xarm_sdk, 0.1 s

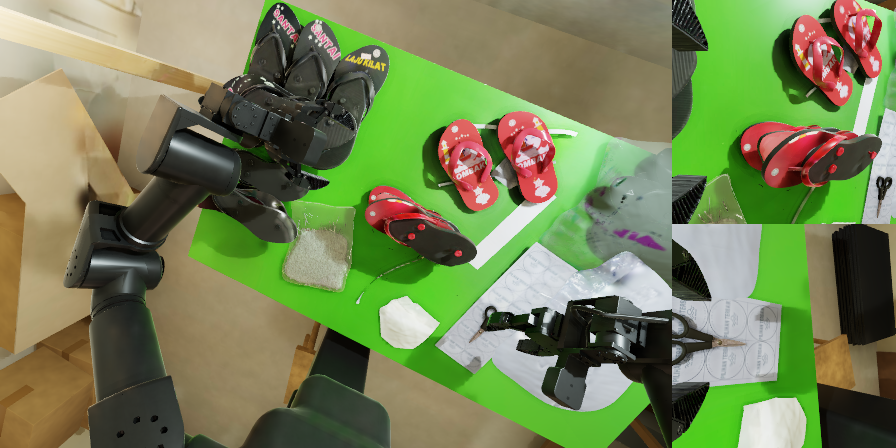R 169 -286 89, -66 12 -74, 17 99 1, 72. L 400 197 153, -10 -58 -81, -100 5 8, 103. Camera 461 96 781, -29 9 -95, 36 -91 -20
right.set_servo_cartesian([169.1, -285.6, 88.8, 179.6, -42.1, 170.5])
right.set_gripper_position(580)
left.set_servo_cartesian([400.1, 196.7, 152.8, 174.5, -35.5, -89.9])
left.set_gripper_position(831)

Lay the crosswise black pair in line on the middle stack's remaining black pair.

right.set_servo_cartesian([169.2, -285.6, 88.7, 179.5, -42.2, 170.6])
right.set_gripper_position(587)
left.set_servo_cartesian([422.9, 292.6, 184.4, 177.0, -34.6, -88.3])
left.set_gripper_position(822)
